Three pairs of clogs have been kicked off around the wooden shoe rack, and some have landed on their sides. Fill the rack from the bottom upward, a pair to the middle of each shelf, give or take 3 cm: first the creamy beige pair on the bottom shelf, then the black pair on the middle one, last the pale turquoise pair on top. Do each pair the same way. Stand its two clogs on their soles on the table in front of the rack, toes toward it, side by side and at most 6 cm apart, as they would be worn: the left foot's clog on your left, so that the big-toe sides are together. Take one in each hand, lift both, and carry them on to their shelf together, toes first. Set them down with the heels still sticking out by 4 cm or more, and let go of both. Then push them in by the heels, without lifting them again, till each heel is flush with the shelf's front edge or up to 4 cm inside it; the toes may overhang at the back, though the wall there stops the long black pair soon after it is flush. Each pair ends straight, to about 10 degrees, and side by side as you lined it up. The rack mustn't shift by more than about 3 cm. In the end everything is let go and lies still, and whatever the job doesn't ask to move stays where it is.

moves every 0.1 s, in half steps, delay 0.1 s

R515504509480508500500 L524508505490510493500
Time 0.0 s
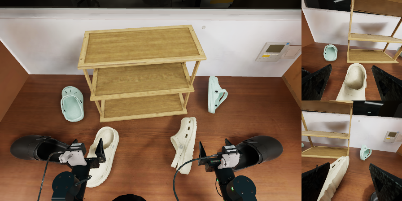C553 R555648314493507599600495507093 L438652318502509600600491499093

R532508517460514498500 L547516507480522489500
R559514524442526502500 L567514507476530485500
R581506525440534503500 L575492506483534481500
R591520518438540508500 L588484506480538476500
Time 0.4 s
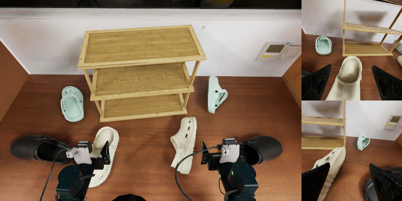C553 R561655317502536593600495499093 L444659319512524596599486491093

R594528510439542510500 L596490509475540474500
R579520500455536512500 L628490511466548469500
R565510493467530510500 L654488510461554463500
R540492497487520506500 L681480508457558458500
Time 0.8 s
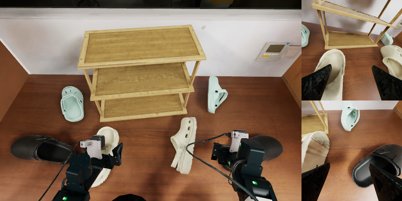C553 R575665318517570570598496480093 L460664321536540584592472474093

R521476508501510502500 L696476506451556454500
R511472510504506500500 L702476497446552454500
R509474511506504499500 L701480489441548456500
R509474511506504499500 L678484477443540462500
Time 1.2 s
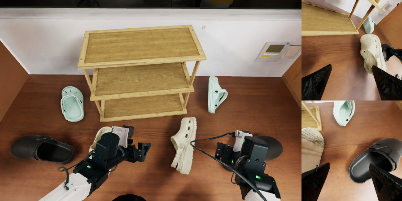C553 R577666317519574565597496476093 L490667322565554553575447462093

R509476511506504499500 L656490467444534468500
R507480510504504500500 L618486469459524472500
R504488505 L590478477472518477500
R503494501 L556472488486510482500
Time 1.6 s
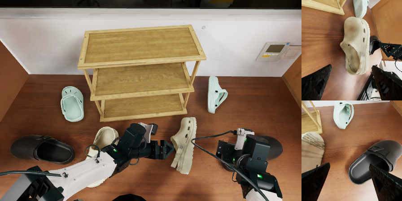C553 R578663318519572566597497475093 L512671318578557526562428469093

L536470497494506487500
L524470500500504489500
L521472504502504490500
L521472504503504492500
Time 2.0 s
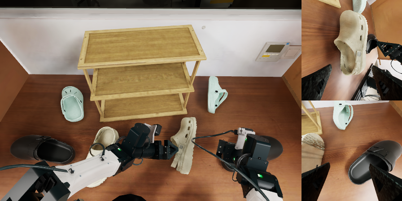C553 R578663318520572566597497474093 L516670316580555522560425472093

L519474503503504492500
L514480502504504494500
L507488501
L504494500
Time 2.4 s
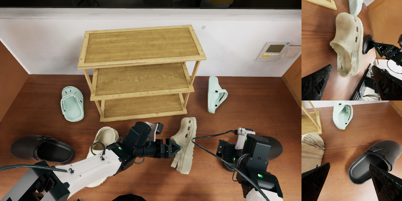C553 R579663318520572566597497474093 L518668317582553522557423471093

L503496501
hold
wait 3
L517518499499496503500
L533534500498494505500
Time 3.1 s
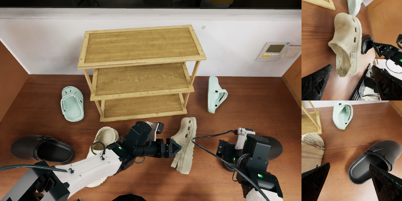C553 R579663318520572566597497474093 L519667317583552521556423470093

L543540503498490505500
L542536510500484504500
L540526517503482501500
L540524521503482501500
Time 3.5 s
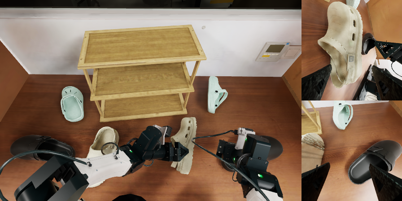C553 R579663318520572566597497474093 L527672315583552522556423469093

L537514525503484501500
L536504526504486498500
L528496518502488499500
L519500507499490503500
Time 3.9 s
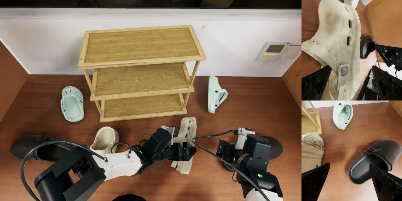C553 R579663318520572566597497474093 L535674317583550525556423470093

L506506504497492503500
L497510503498492505500
L492512506498494505500
L494510505500494504500
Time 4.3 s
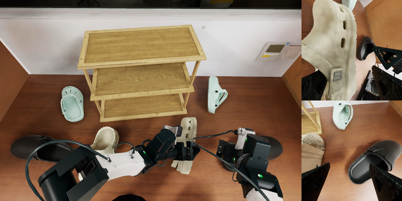C553 R579663318520572566597497474093 L538673317583549527556423470093

L494508505499494503500
L494510505497494503500
L493510503
L495508502
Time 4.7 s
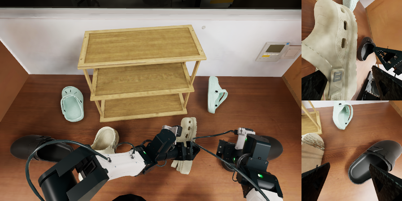C553 R579663318520572566597497474093 L538673318582550528556423471093

L496504502
L498504501
hold
hold
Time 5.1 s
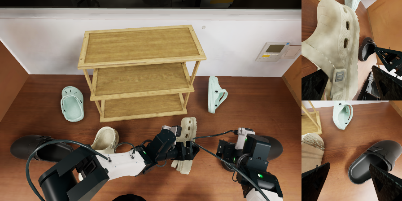C553 R579663318520572566597497474093 L537674318581551528558423472093

hold
hold
L497500499500500500460
L498500501500500500460
L500500500500500500460
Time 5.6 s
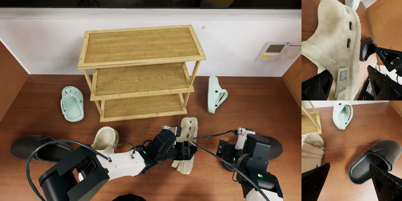C553 R579663318520572566597497474093 L537674318581551528558423473063

L500500500502500499460
L500500500502500499460
L496504500501500502476
L494506501502500504486
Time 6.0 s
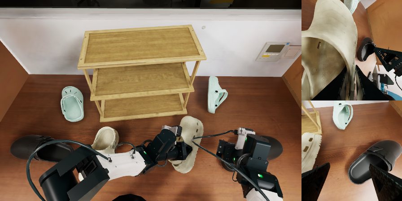C553 R579663318520572566597497474093 L538673318582550528557423472015

L496504500501500502486
L496504500501500502486
L501458502503500497490
L507414506507500492490
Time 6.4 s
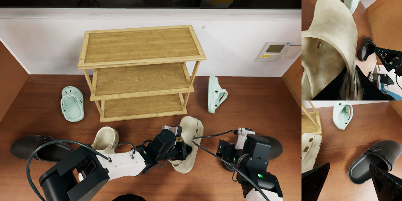C553 R579663318520572566597497474093 L537673318582550528557423472015

L503414503505500496490
L503420503502500495490
L510424507504500489490
L515428509509500485490
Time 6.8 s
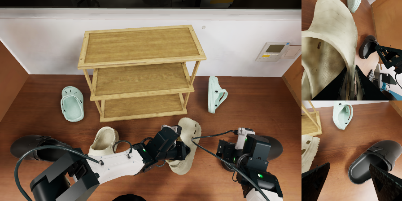C553 R579663318520572566597497474093 L535672316578557526563426474015

L518430510510500484490
L518432511510500484490
L517430512510500482490
L517430512510500482490
L515438509509500485490
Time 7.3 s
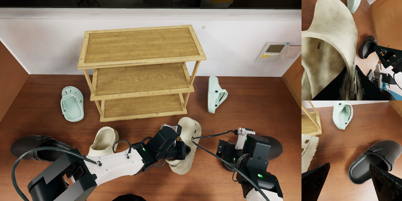C553 R579663318520572566597497474093 L535669316578556526562426474015

L511460506505500491490
L506484504
hold
L500504500
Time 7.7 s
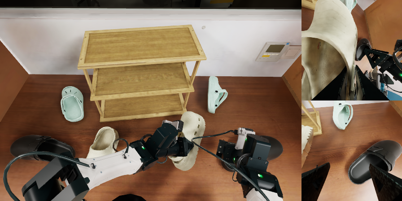C553 R579663318520572566597497474093 L537663318581551528558424472015

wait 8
L507482497499494507490
L515462493498488516490
L506486473495478537490
L495516454493472553490
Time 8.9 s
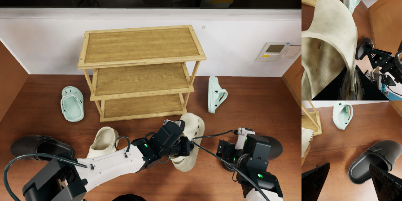C553 R579663318520572566597497474093 L537662317577557528563427475015

L482548475499464566490
L477566512509460568490
L444590560521454581490
L404606580529454594490
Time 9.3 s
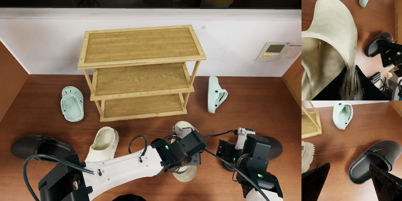C553 R579663318520572566597497474093 L537665309551580530586451486015

L403596581533462579490
L419576574534472561490
L449550553527482536490
L472534539522488519490
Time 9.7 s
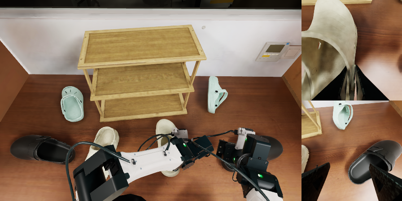C553 R579663318520572566597497474093 L526681317509589544600491498015

L482522528516492510490
L478520519511492510490
L472524510507494515490
L474524510506494513490
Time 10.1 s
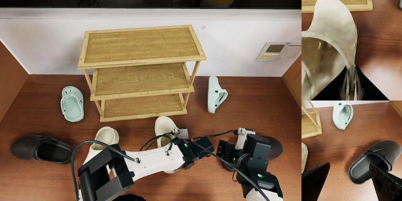C553 R579663318520572566597497474093 L526682321505586551600494501015

L473526508504494514490
L473526508504494514490
L476522506503496512490
L480516505501496508490
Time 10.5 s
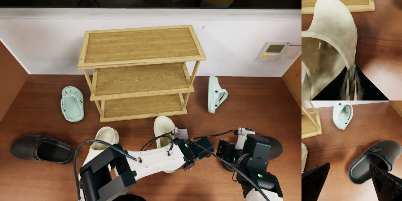C553 R579663318520572566597497474093 L525683322502585552600496502015

L483512501501498506490
L488508499
L495506498
L497504499
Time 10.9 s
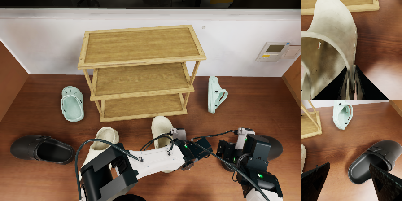C553 R579663318520572566597497474093 L523685322499585553600499503015

hold
hold
hold
hold
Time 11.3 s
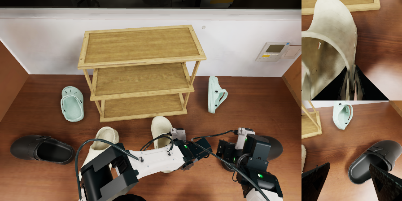C553 R579663318520572566597497474093 L523685322499585553600499503015

R500500500500500500460 L502498499499500498528
R498500501500500500460 L502498499499500498528
R498500501500500500471 L501498497499500498520
R498502501500500500489 L503498497
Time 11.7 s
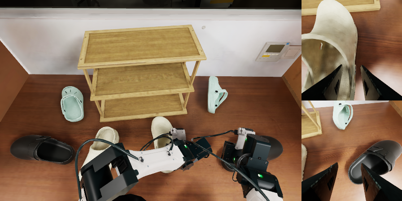C553 R579663318520572566597497474054 L523685323499585553600500503041

R498500501500500500495 L505464482500500496500
R498500501 L508430470501500493500
R475492513495482494500 L492408458500500491500
R454486525488464488500 L488388453503502483500
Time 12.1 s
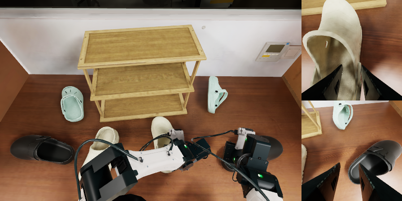C553 R578663318520573566597497475043 L519684320494586551600504505041

R411488531479432477500 L456382456502504475500
R380494530472408467500 L421398461499504474500
R357498527473390460500 L389414467493504475500
R350496528478382455500 L375420475490504474500
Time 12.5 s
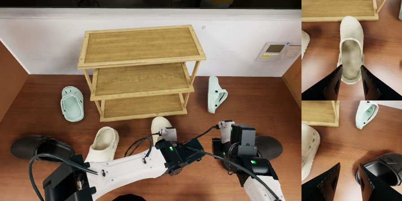C553 R562662323504580560598487512043 L510667315503584554600494505041

R346496528483378453500 L368424478490504474500
R339494528488376453500 L370428475493504475500
R332496527492374453500 L373434472497502475500
R326496528495374454500 L372438470500498476500
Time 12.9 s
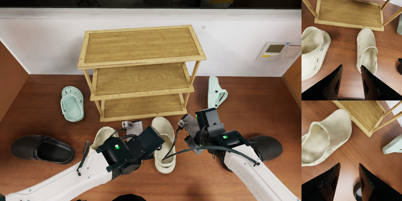C553 R533661327487588546566473570043 L484653314510584554597481512041

R320498524498372457500 L372442470503490477500
R316498524502372460500 L373444472506484480500
R313502518505372463500 L374452473510476482500
R310504515509374465500 L373458476511470486500
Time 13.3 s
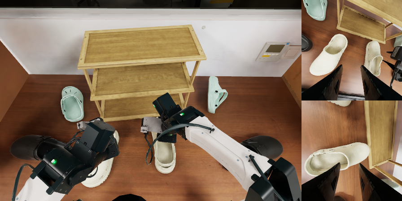C553 R501661331481593532502468595043 L457642312509580560591469527041

R313508509512376468500 L385464477513466490500
R315510504513376470500 L397466481514466492500
R342518490512382473500 L425470485513476494500
R365526477510388474500 L447472489512484497500
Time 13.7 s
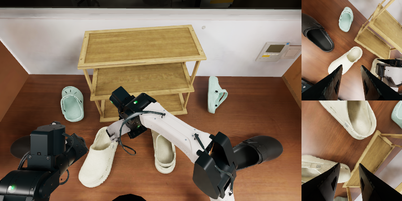C553 R474660332480595524448469579043 L434637309493575566579464549041

R412534470504408474500 L483476497509500496500
R439540471500424480500 L506478499509508496500
R466538478499446483500 L519478503509512496500
R478534481497460488500 L519478503509512496500
